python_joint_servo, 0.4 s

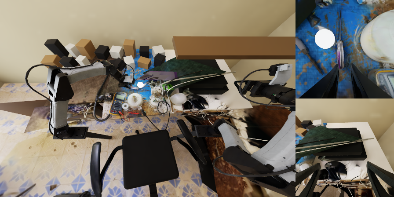R joints -42 39 65 -67 -35 -26, 189 -533 316, 84 1 -54, 1 -100 0, 98. L joints -40 134 110 -49 21 58, 357 105 55, -2 -47 -88, -98 18 -7, 28. Camera -68 -34 657, 45 -2 -89, -1 -100 1
right.servo_j([-0.734, 0.681, 1.142, -1.174, -0.605, -0.462])
right.gripper.move(0.098)
left.servo_j([-0.706, 2.331, 1.921, -0.848, 0.372, 1.006])
left.gripper.move(0.028)

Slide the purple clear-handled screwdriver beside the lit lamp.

left.servo_j([-0.835, 2.099, 1.776, -0.947, 0.245, 1.171])
left.gripper.move(0.033)
